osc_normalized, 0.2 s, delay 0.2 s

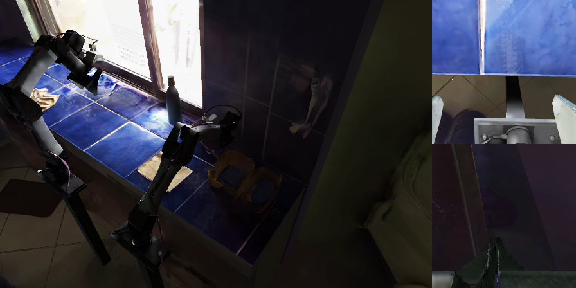R 601 -191 24, 52 48 -71, 85 -35 39, 0. L 270 299 313, 46 1 -89, 3 -100 0, 87. Camera -285 -787 1006, 59 43 -68, 59 -80 0

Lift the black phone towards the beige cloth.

[-0.058, 0.026, 0.000, 0.007, 0.003, -0.005, 1.00, 0.000, 0.000, 0.000, 0.000, 0.000, 0.000, -1.00]
